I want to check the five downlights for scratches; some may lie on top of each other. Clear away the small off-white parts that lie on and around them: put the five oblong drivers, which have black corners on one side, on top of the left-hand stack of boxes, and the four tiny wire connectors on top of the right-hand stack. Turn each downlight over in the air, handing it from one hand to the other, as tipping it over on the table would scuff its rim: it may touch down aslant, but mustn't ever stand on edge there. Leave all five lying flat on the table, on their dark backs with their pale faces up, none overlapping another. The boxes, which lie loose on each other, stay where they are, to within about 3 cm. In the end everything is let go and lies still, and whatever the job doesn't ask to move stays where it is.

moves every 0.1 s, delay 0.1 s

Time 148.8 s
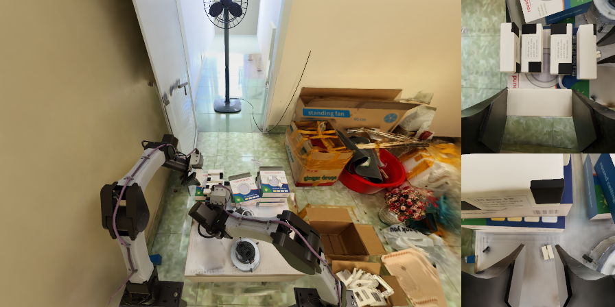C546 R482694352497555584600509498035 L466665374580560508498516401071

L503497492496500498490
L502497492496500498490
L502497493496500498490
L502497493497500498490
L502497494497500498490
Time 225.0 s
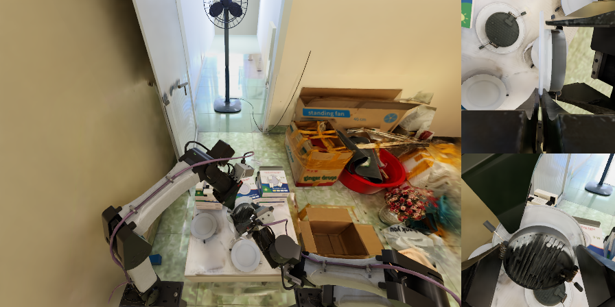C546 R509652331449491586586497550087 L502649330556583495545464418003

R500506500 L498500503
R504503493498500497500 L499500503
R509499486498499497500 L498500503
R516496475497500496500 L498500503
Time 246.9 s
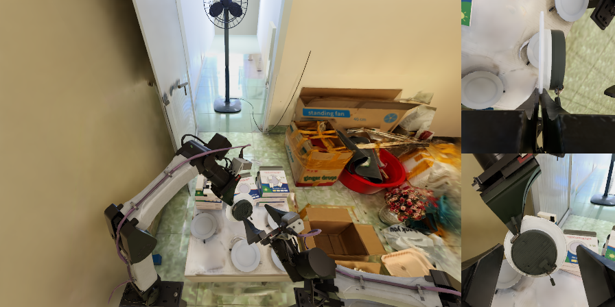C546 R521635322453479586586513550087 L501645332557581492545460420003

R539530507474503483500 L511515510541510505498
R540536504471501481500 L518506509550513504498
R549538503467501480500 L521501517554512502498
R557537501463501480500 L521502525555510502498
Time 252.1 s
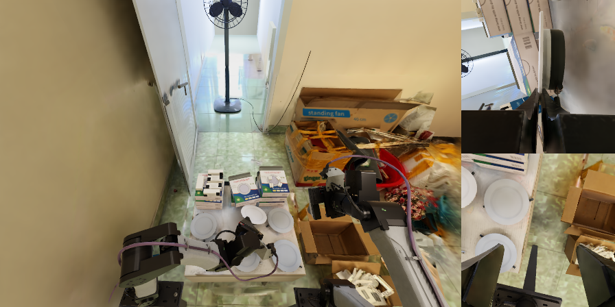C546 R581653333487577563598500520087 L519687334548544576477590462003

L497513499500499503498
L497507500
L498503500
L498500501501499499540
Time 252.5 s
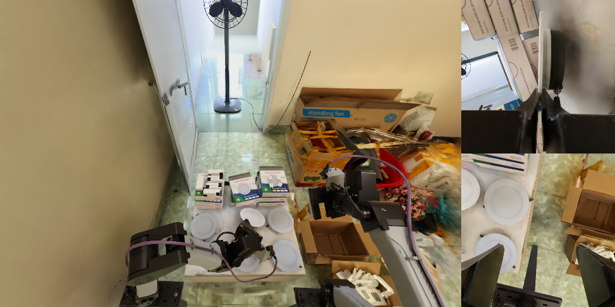C546 R581653333487577563598500520087 L518692334547547575473588461003

L498499501501499499540
L498500501501499499533
L498501500500499500506
L497501500
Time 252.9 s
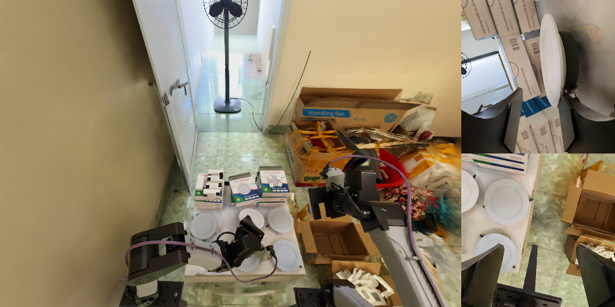C546 R581653333487577563598500520087 L519691334547546575474589462044

L497502500
L497502500
L497502500
L492494494500499499500
L487486487500499497500
L482483478499499497500
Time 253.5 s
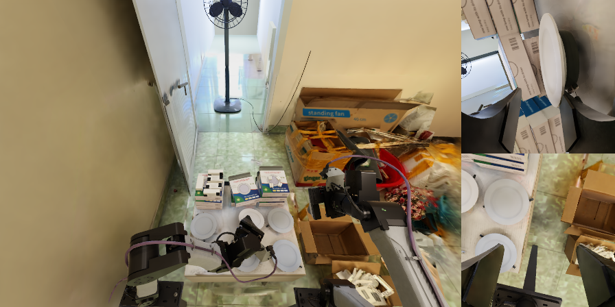C546 R581653333487577563598500520087 L518692333547547575473588462046

L480477474499498496500
L485464478500497495500
L487456482499497496500
L474450496495490494500
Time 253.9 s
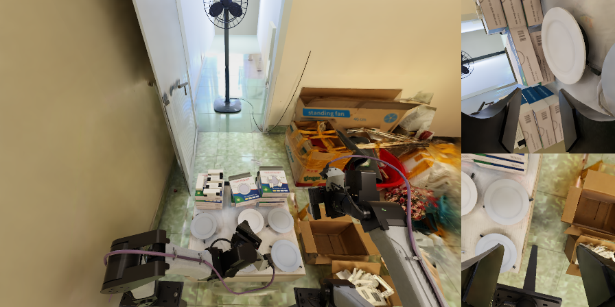C546 R581653333487577563598500520087 L515684325550544575477590463046

L463445508491485490500
L449454513485478484509
L437468514479473480509
L428483512475470478512
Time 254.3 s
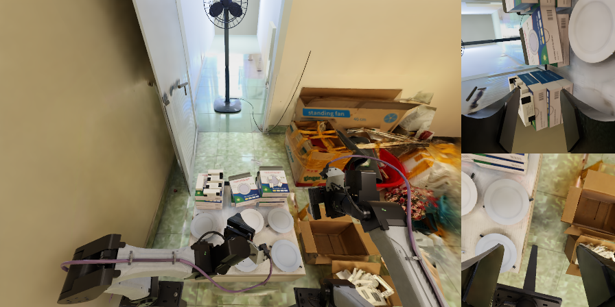C546 R581653333487577563598500520087 L506667326547542578495589454051

L427488508472470476507
L428487506472470474510
L430485504472471472507
L432485502472472472510
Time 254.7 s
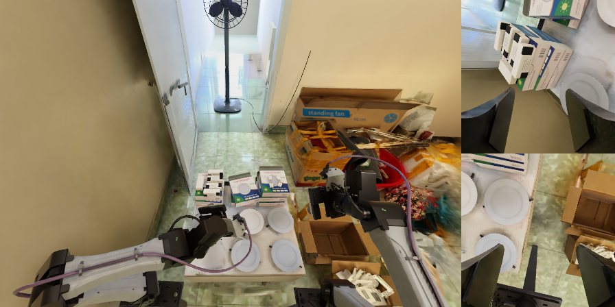C546 R581653333487577563598500520087 L483660331532549581535574442064

L433487499472473472507
L436487497472474472510
L440487495473475471507
L448493495472478473509
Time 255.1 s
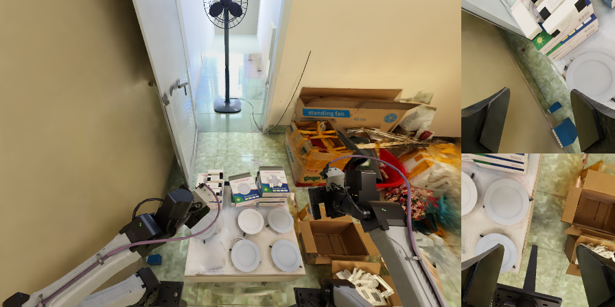C546 R581653333487577563598500520087 L458654336517559579573546450076

L456499495472482475506
L470501492475487477506
L479500489479491478500
L491500486485496482500
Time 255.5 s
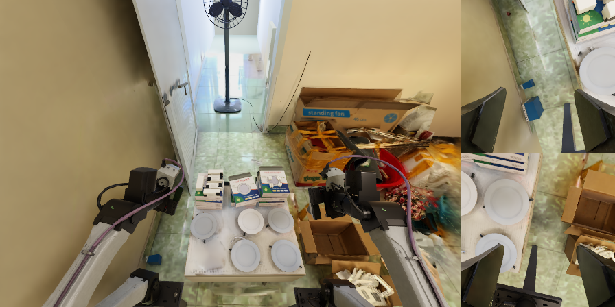C546 R581653333487577563598500520087 L438651340509571570593519469084

L499495486491498486500
L506493488495501490500
L508494491497502492500
L508495492498502494500
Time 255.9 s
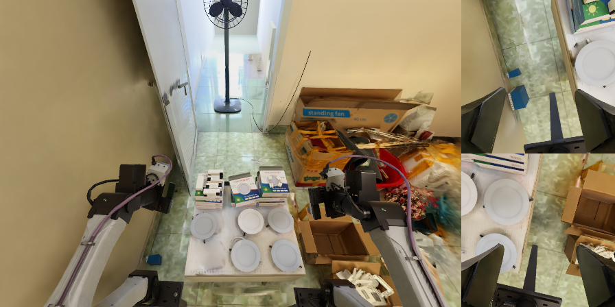C546 R581653333487577563598500520087 L435652338513576564596508472085

L506495493498501495500
L505494493498501495500
L505494494498501495500
L505494494499501495500
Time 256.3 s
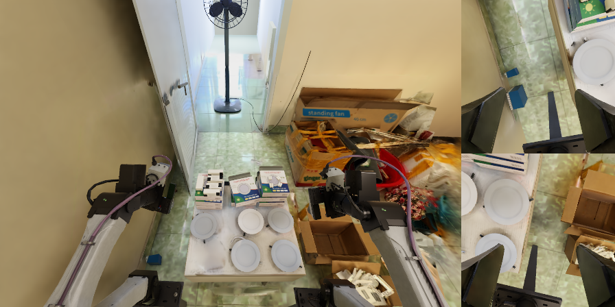C546 R581653333487577563598500520087 L436652338514577563595506471085

L505494494499501495500
L505493494499501496500
L505493494499501496500
L504493494499500496500
L505493495499500496500
L505493495499500496500
L504493495500500496500
L503493495500500496500
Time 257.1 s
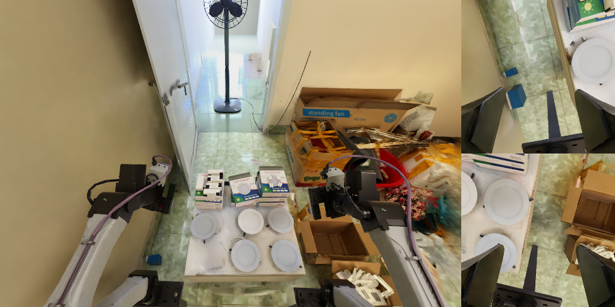C546 R581653333487577563598500520087 L436652337514577562595506471085

L504493495500500496500
L504493495500501496500
L504493495500501496500
L504493495500501496500
L504493495500501496500
L504493495500501496500
L504494495500501496500
L503495496
L502497496
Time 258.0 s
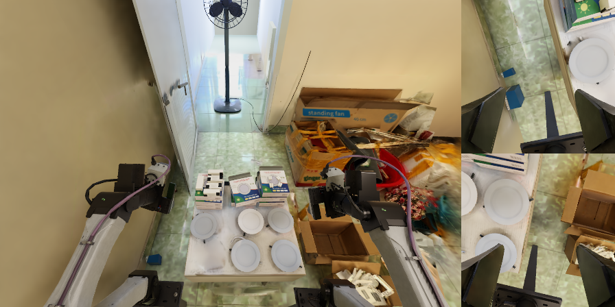C546 R581653333487577563598500520087 L437651337517577562595503470085

L502497497
L501497497
L501496498
L501496498
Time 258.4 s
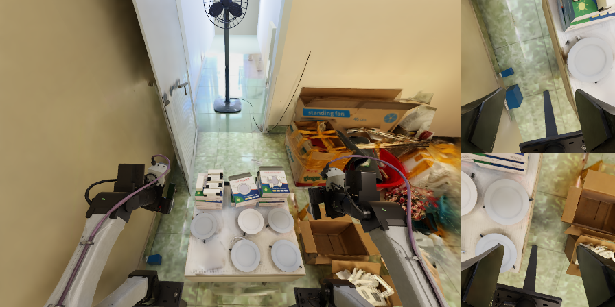C546 R581653333487577563598500520087 L437652337518577562595502470085

L501496498
L501497498
L501497498
L501497498
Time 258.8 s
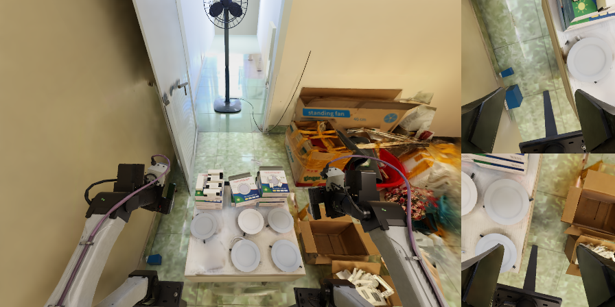C546 R581653333487577563598500520087 L437651337518577562595502470085

L501497499
L501498499
L500498499
L501498499
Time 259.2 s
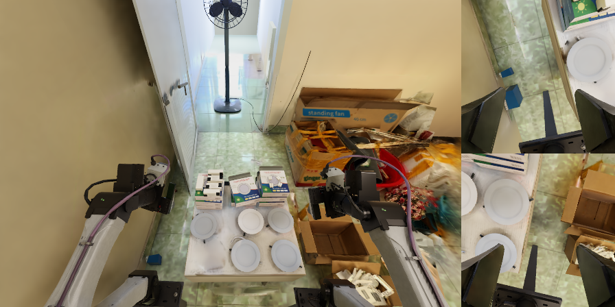C546 R581653333487577563598500520087 L437651337518577562595502470085

L501498499
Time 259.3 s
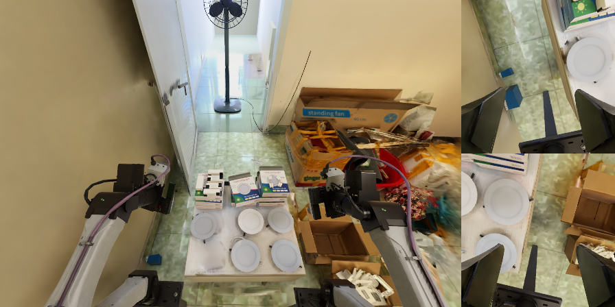C546 R581653333487577563598500520087 L437651337518577562595502470085

done
